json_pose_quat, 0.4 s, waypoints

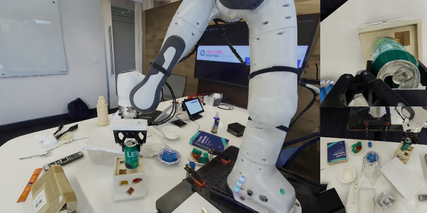R 412 247 231, -3 0 -100, 65 76 -2, 65. Camera -100 559 650, 69 -64 -34, -67 -74 4
{"arm": {"position": [0.412, 0.247, 0.231], "rotation": [0.013, -0.345, -0.939, 0.006], "gripper": 0.065}}

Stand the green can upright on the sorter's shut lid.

{"arm": {"position": [0.426, 0.248, 0.222], "rotation": [-0.001, -0.354, -0.935, 0.001]}}
